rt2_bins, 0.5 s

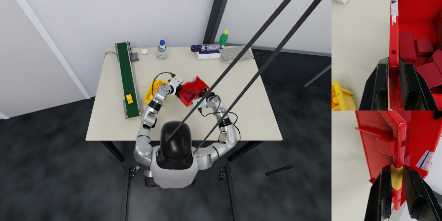R 391 -139 174, 59 41 -70, 56 42 72, 13. L 444 -34 170, 59 -62 -51, -74 -67 -4, 10. Camera -186 26 1049, 47 2 -88, 8 -100 2

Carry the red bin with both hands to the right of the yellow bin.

0 115 80 126 128 129 135 255 113 81 126 130 128 134 255
